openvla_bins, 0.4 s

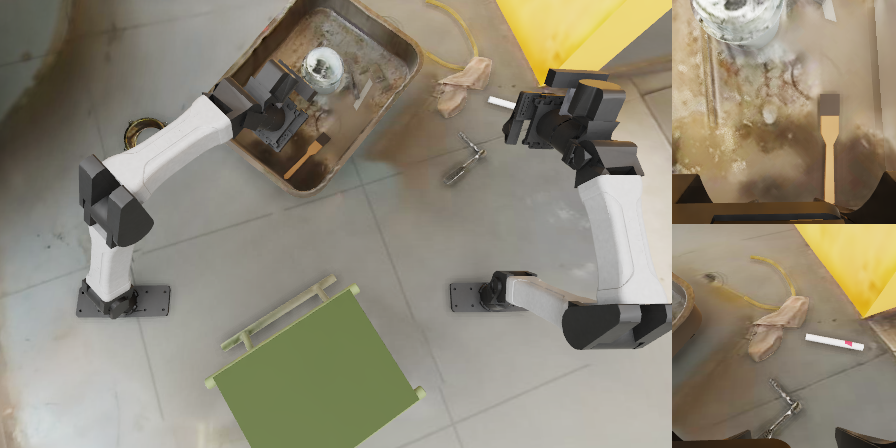R 391 -196 813, -4 -56 83, 100 2 6, 73. L -139 -198 884, 21 -15 97, 73 68 -5, 48. Camera 943, 7 -24 -97

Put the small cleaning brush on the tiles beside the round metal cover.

128 128 128 128 128 128 251 163 134 154 126 131 131 166
